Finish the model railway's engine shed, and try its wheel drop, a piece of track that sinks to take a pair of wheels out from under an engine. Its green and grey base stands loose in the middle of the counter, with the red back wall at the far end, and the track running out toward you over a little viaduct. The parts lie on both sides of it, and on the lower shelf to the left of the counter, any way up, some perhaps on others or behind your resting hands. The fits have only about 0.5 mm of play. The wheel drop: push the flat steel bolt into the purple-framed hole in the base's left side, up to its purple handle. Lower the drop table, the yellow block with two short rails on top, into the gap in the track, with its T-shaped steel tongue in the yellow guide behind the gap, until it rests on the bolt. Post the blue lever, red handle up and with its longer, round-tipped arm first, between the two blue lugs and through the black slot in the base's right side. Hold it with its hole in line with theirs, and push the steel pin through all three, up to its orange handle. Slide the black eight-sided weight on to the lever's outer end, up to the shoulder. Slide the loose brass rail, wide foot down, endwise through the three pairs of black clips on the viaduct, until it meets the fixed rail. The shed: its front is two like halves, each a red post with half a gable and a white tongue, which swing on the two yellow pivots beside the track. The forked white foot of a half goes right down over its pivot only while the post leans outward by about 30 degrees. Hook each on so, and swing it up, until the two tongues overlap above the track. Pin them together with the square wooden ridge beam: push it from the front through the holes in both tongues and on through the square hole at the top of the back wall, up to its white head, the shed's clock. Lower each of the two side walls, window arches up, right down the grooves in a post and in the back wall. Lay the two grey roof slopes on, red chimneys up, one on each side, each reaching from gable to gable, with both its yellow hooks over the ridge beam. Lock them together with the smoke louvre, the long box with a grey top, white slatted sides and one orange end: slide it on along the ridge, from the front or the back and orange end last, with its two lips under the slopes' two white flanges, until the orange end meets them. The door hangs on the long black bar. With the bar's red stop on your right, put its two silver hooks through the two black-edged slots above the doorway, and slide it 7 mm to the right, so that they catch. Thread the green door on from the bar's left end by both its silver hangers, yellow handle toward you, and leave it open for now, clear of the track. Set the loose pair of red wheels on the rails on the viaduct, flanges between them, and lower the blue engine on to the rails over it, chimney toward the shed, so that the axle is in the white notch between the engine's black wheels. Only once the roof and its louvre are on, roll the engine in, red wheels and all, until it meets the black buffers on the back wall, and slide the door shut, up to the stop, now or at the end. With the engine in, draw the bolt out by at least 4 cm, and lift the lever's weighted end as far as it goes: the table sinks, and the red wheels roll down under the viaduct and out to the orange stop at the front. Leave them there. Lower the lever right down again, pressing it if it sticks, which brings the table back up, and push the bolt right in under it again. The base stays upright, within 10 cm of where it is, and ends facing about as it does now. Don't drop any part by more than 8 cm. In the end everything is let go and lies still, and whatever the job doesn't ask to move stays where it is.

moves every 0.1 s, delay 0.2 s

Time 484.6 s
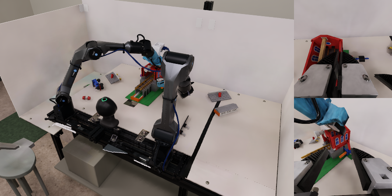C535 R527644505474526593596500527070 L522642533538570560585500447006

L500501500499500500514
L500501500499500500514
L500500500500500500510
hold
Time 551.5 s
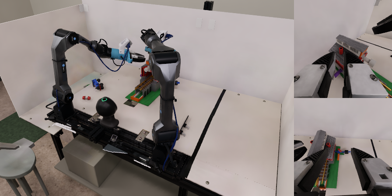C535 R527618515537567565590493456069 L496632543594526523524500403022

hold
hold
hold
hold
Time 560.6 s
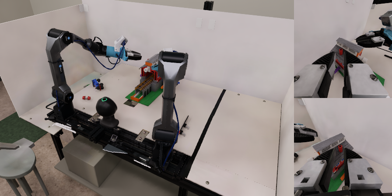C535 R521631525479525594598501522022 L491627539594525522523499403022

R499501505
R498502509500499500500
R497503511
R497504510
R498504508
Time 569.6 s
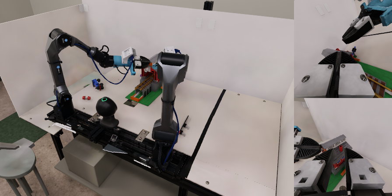C535 R522626519478525594597501523026 L503628520595517526514550414000

L469500476503501502500
L474500480504501502500
L485510482502501501500
L493516484500500500500
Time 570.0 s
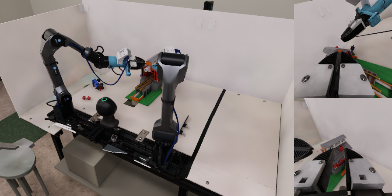C535 R522626519478525594597501523026 L496627516595518526514550415000

L496518486
L498516487499500498500
L499513489
L503510492
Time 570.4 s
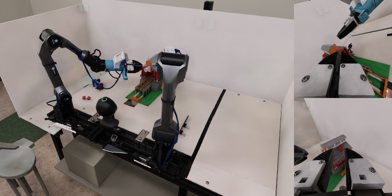C535 R522626519478525594597501523026 L493631513595518527515551415000

L506507495
L508506496
L509504497499501500500
L510501498
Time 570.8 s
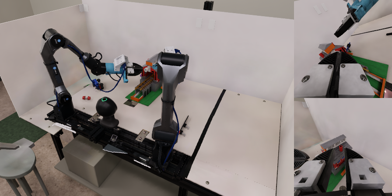C535 R522626519478525594597501523026 L493635511595518527515550415000

L510500498
L507500498
L504500497
L503500497
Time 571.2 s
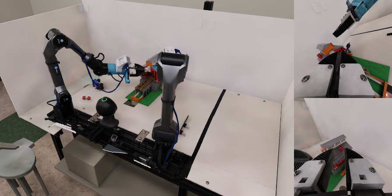C535 R522626519478525594597501523026 L496635512595518527515550414000

L502500497
L502501497
L502501497
L501500497
L501499498
hold
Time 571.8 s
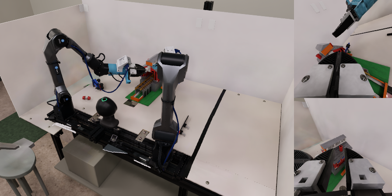C535 R522626519478525594597501523026 L497636511595518526515549414000

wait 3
L500500503
L501501506
L501501506
L501501505
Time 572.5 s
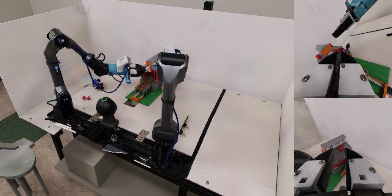C535 R522626519478525594597501523026 L497635511595518526514550414000

L501501504
L501501504
L501500504
L501500505
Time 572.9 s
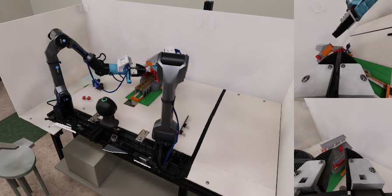C535 R522626519478525594597501523026 L498636512595517526514550414000

L501500505
L501501505
L501501504
L500501504
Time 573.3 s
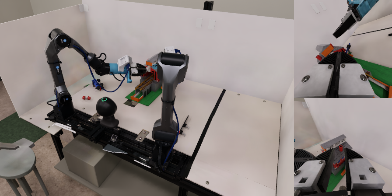C535 R522626519478525594597501523026 L498635513595517526514550415000

L500501503
L499502503
L499502503
L499501503
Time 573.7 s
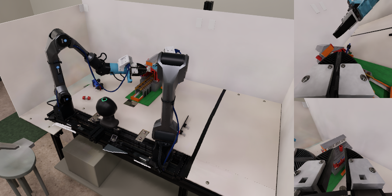C535 R522626519478525594597501523026 L499635513595517526514550414000

L499501502
hold
hold
L491499496
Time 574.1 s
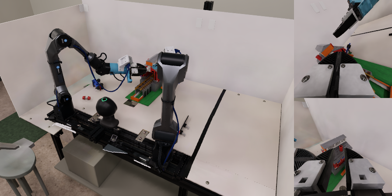C535 R522626519478525594597501523026 L499636513595517526514550414000

L482498490
L482484495499494503530
L487469502498489506530
L496468492494490510521
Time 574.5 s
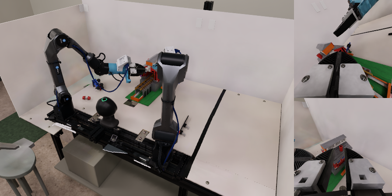C535 R522626519478525594597501523026 L497636513595518526515549414000

L503473478490494512500
L505483470489497511500
L504494464489501511500
L503501458490504512500
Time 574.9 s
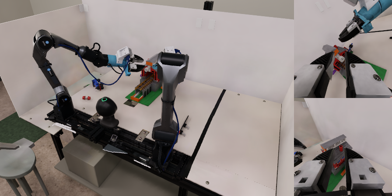C535 R522626519478525594597501523026 L496625510590528534518547413029

L502503454490507512500
L500501466494505508500
L500502465494506508500
L500504461494507509500
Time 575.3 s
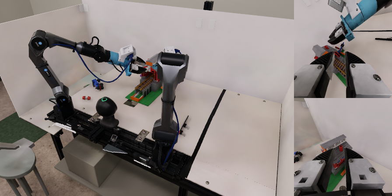C535 R522626519478525594597501523026 L498625498586542527509539409029

L501505454493509510500
L499503465495507507500
L499505465496508508500
L500508460496509509500
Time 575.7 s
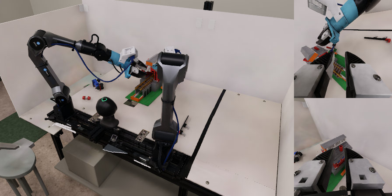C535 R522626519478525594597501523026 L499626486584552518499534406029

L501510453495510511500
L500510464497508509500
L500512465496508510500
L502514462496509510500
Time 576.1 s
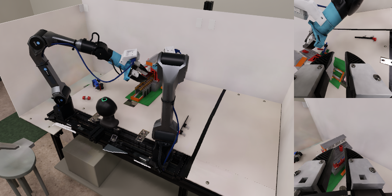C535 R522626519478525594597501523026 L499627475581559508488529405029

L503515455496511511500
L501512465497509509500
L502513465498508509500
L505515462498509509500
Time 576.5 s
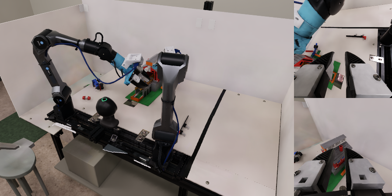C535 R522626519478525594597501523026 L501630465576565500479524405029

L507517456497510510500
L504514467497508508500
L506515468497507508500
L509517466497508508500
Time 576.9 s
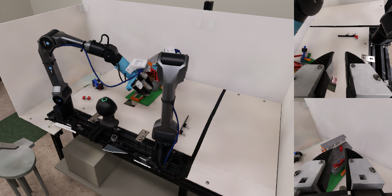C535 R522626519478525594597501523026 L504634453569572491468518407029

L513520461497509508500
L507515470498507507500
L510517472498506506500
L514519471497506506500
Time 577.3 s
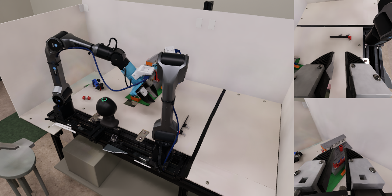C535 R522626519478525594597501523026 L509640443562576484461512409029

L519522468496506506500
L511518474498505505500
L512519477498504504500
L514520479497504504500
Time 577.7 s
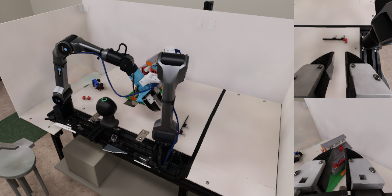C535 R522626519478525594597501523026 L515645437558579480458508410029

L516521479497504503500
L514519481497504503500
L511515484498503502500
L509511486
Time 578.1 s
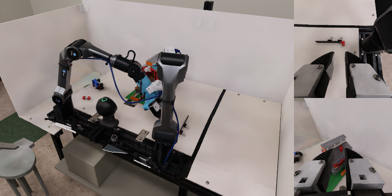C535 R522626519478525594597501523026 L521652432555580476456503410029

L506509487
L505507488
L504506489
L504504490
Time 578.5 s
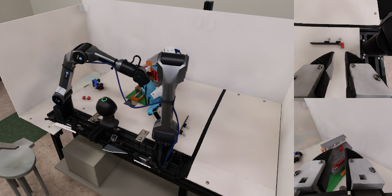C535 R522626519478525594597501523026 L525658429553581475455501411029

L504504490
L504504490
L503502490499502500500
L501500491
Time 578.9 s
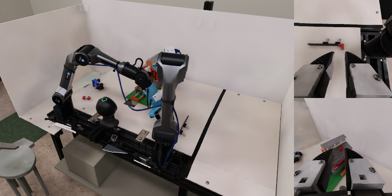C535 R522626519478525594597501523026 L527661428552581475455501411029

L499498492
L497498493
L497499493
L497499494
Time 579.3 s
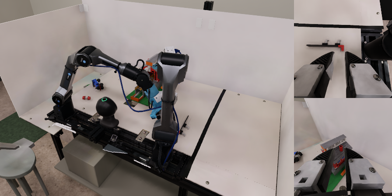C535 R522626519478525594597501523026 L528662427553581474455501411029

L497499496
L498499498
hold
hold
